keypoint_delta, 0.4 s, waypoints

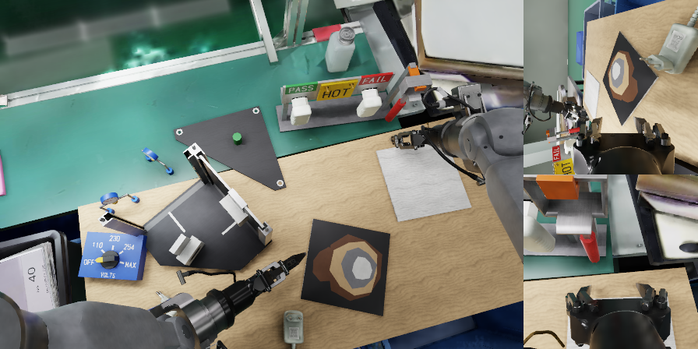R 350 752 324, -8 91 40, 98 0 20, 79. L 64 701 31, 76 45 47, -38 89 -24, 56. Camera 768, 0 96 29, 100 0 0

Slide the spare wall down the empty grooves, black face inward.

R501508499497500499505499503 L500500500498504499502496501
